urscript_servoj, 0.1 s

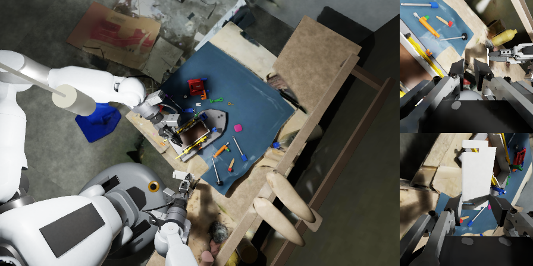R joints 57 60 -131 132 24 -31 14, 378 -78 159, 48 38 -79, 53 59 61, 43. L joints -8 -29 60 -101 -99 37 20, 440 65 211, 9 -82 -57, -59 -51 63, 17. Camera 463 -40 1087, 8 11 -99, 81 -59 0
servoj([1.0015, 1.0521, -2.2852, 2.3115, 0.4157, -0.5487, 0.2387]) # right
rq_move(144) # right
servoj([-0.1467, -0.4980, 1.0460, -1.7687, -1.7288, 0.6375, 0.3559]) # left
rq_move(210) # left

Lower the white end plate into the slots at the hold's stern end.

servoj([0.9936, 1.1076, -2.2528, 2.2737, 0.4326, -0.5469, 0.2912]) # right
rq_move(255) # right
servoj([-0.1951, -0.4984, 1.1061, -1.7690, -1.7480, 0.6148, 0.3642]) # left
rq_move(212) # left
